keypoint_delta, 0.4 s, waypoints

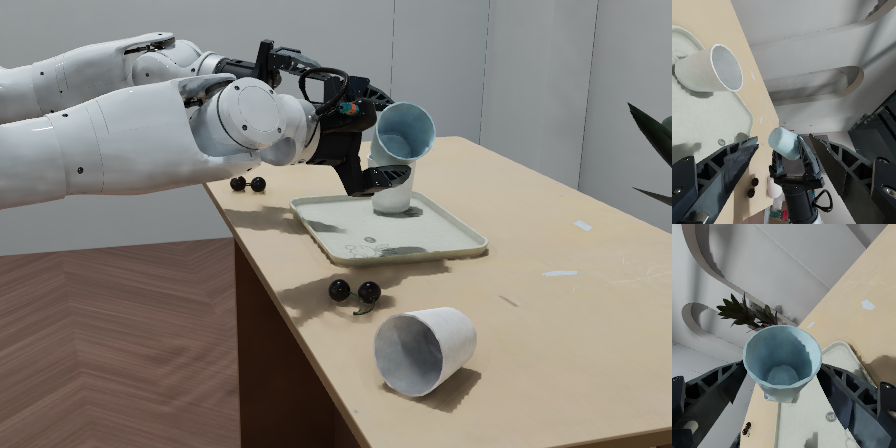R 85 226 1109, 76 19 63, 19 86 -48, 72. L -23 206 1244, 92 13 -37, 7 -98 -17, 66. Camera 387, 0 30 96, 100 0 0

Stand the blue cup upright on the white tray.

R524509542502596481514493452 L477500573511601559493517582
